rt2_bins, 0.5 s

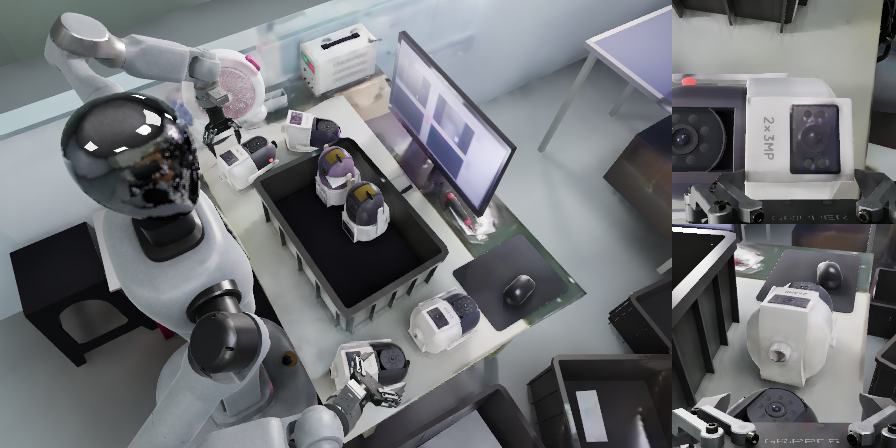R 297 -331 183, 78 23 -58, 26 -96 -2, 102. L 227 527 139, -2 -26 -97, -98 -19 7, 88. Camera 32 -534 1346, 26 45 -85, 87 -49 0

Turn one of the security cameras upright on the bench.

0 128 128 128 128 128 128 0 121 123 133 143 56 123 135
